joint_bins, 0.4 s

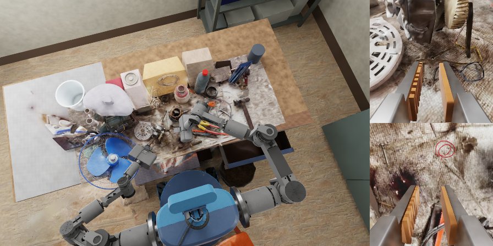R joints 13 95 -44 93 75 -31, 431 -48 65, 6 23 -97, 98 -19 2, 18. L joints 21 39 -115 -9 28 -56, 415 138 38, 59 -58 -56, -70 -71 0, 14. Camera 175 3 1348, 23 -7 -97, -28 -96 0

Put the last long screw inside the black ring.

124 141 122 128 130 116 69 128 128 128 128 128 128 49
